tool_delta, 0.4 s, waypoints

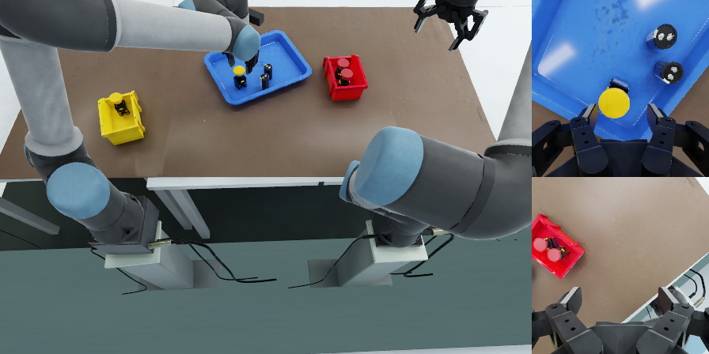R 409 529 638, 1 100 2, 74 0 -68, 85. L -85 760 785, 0 100 0, 86 0 -52, 56. Camera 865, 0 90 44, 100 0 0

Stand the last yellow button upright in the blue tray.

R500500500 L430380487500500500499
